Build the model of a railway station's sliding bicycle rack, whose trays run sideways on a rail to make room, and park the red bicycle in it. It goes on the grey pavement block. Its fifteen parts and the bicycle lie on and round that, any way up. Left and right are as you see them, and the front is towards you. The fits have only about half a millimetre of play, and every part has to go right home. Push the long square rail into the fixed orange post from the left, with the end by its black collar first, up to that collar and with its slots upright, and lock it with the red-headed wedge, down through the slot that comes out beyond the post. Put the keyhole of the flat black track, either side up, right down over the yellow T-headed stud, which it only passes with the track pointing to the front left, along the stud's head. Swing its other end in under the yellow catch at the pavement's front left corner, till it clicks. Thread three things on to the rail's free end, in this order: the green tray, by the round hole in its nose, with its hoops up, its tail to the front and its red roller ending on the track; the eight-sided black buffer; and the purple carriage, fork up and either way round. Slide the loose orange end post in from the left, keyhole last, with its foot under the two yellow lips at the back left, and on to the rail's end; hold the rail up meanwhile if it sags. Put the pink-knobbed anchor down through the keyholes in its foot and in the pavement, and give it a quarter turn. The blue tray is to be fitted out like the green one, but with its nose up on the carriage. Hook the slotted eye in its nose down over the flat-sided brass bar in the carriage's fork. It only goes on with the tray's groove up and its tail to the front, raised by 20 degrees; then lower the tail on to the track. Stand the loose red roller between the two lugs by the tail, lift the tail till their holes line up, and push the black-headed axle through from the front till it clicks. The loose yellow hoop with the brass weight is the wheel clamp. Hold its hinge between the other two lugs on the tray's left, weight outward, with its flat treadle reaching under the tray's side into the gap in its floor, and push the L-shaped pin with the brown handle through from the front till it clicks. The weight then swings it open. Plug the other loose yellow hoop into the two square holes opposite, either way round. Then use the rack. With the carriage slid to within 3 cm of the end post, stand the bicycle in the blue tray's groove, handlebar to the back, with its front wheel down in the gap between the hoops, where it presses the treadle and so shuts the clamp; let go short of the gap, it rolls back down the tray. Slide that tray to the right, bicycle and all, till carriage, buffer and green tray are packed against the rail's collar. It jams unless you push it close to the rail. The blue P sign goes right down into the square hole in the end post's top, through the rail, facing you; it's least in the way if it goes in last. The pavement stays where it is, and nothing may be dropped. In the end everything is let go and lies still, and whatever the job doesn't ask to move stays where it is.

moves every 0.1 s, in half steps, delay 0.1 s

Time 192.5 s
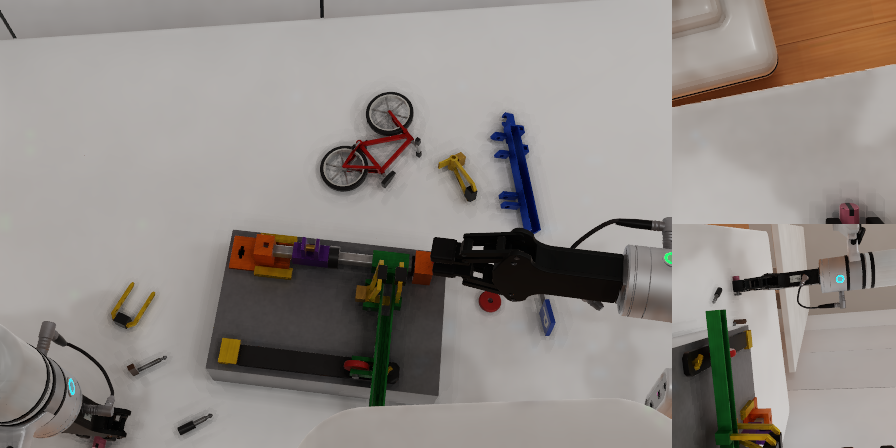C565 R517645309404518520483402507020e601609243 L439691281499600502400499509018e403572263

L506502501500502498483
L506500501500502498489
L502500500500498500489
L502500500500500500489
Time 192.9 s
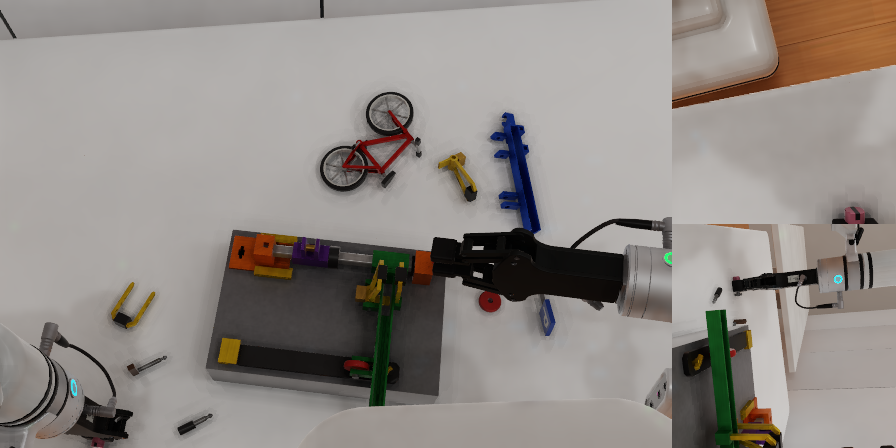C565 R517645309404518520483402507020e601609243 L439691281500600502400499509011e403572264

hold
hold
hold
hold
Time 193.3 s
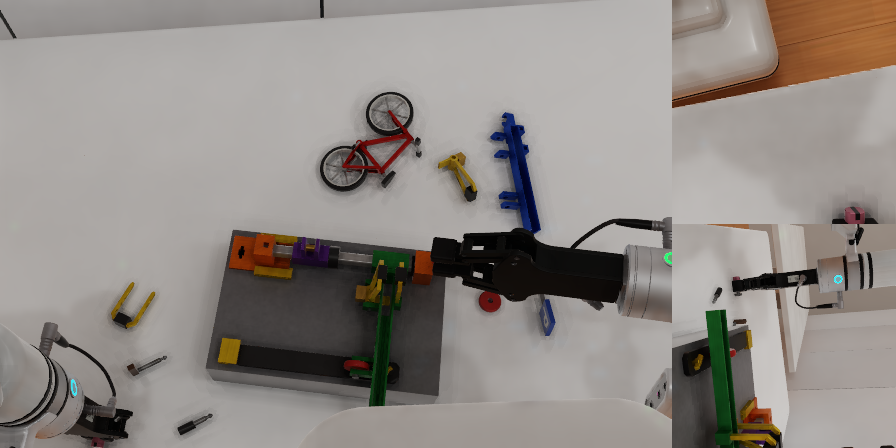C565 R517645309404518520483402507020e601609243 L439691281500600502400499510011e404571264

L512472505500496500490
L519446510498492498490
L538444526498484496490
L545458533498476498490
L553466532498478496490
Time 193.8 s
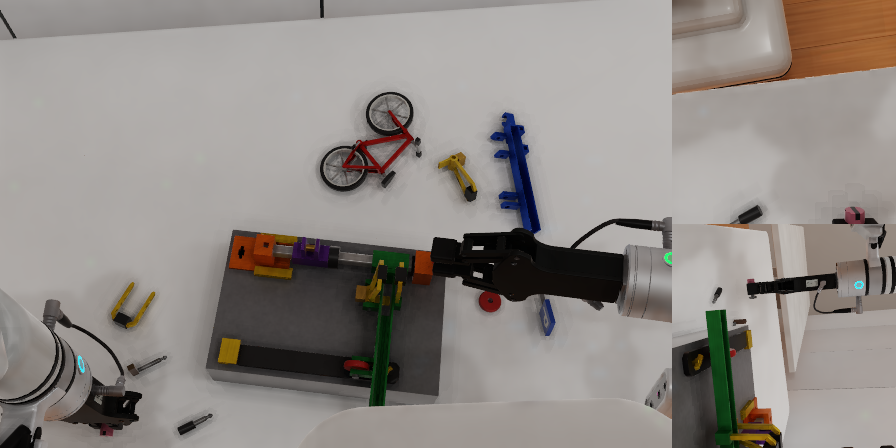C565 R517645309404518520483402507020e601609243 L446682284501600500400501498011e406567267

L553468530498480496490
L555466532498478496490
L555468532496478496490
L553468532496478496490
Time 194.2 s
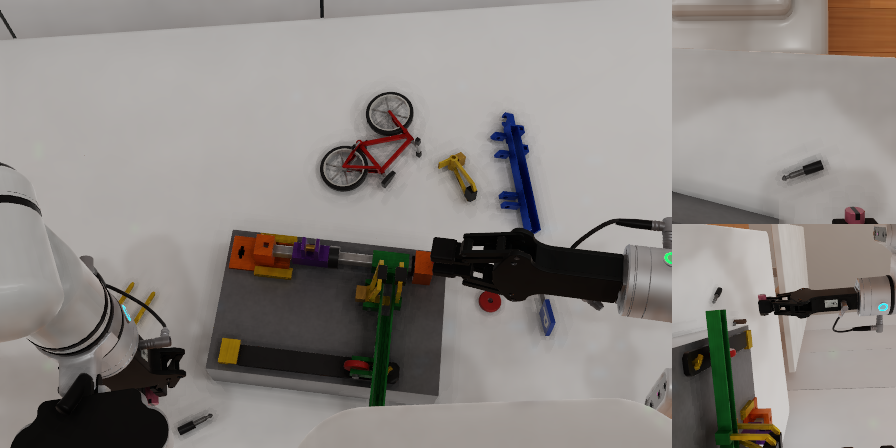C565 R517645309404518520483402507020e601609243 L456676289504600499401504484011e410566272

L555466532496476496490
L555468530496478496490
L555468530496478498490e542484526
L557466530496478498490
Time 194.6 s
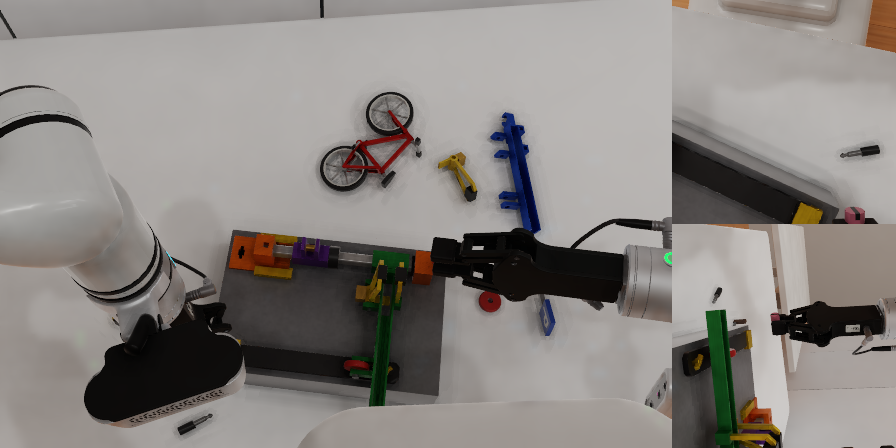C565 R517645309404518520483402507020e601609243 L466670295507600497406505467011e417564277

L555466530496480496490
L553468530496478496490
L555466532496476498490
L555468528496478498490
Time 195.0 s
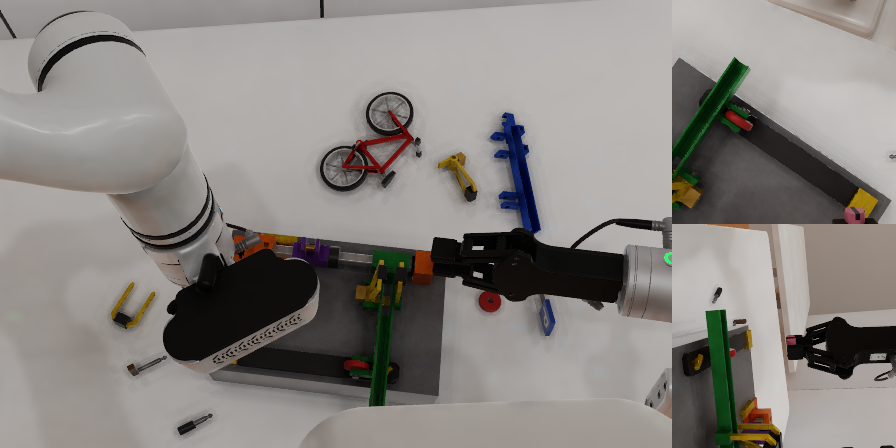C565 R517645309404518520483402507020e601609243 L477663301509599495413506451011e425562281

L557468528494478497490
L555466528494478497490
L553468528496480496490
L533480515496488498490
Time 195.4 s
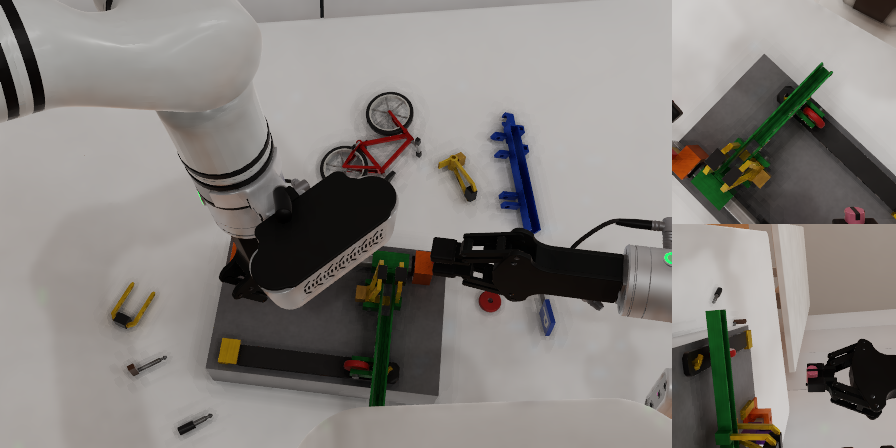C565 R517645309404518520483402507020e601609243 L489656307513599493423505436011e435560285

L527484513496490498490
L527484513498490498490
L529484513498490498490
L523486508498492500490
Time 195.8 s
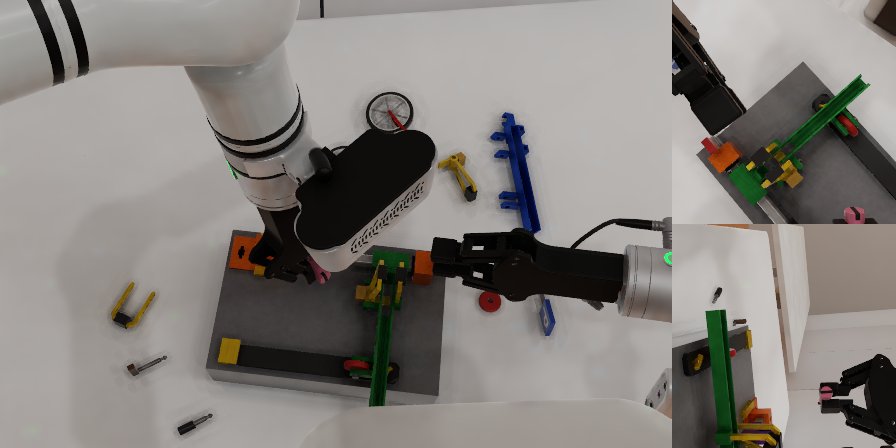C565 R517645309404518520483402507020e601609243 L493653309514599492427505432011e440559286

L519488508498492500490
L516490506498494498490
L513492507498494498490
L514492505498494498490
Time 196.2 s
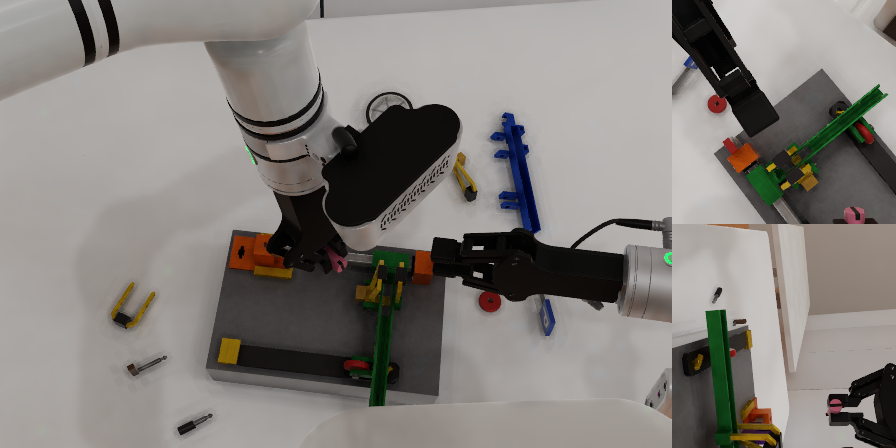C565 R517645309404518520483402507020e601609243 L496651311514599492431504428011e444559286

L516490506
L514492503498496500490
L510494503
L506498501
